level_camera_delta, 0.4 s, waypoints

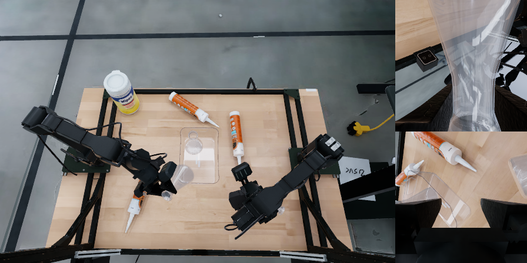R 158 878 175, -19 81 56, 43 58 -69, 63. L -102 801 114, 69 53 -50, 69 -68 24, 32. Camera 1029, -1 92 39, 100 1 0

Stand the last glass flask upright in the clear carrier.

R566519450478540525501 L534482547458470505468
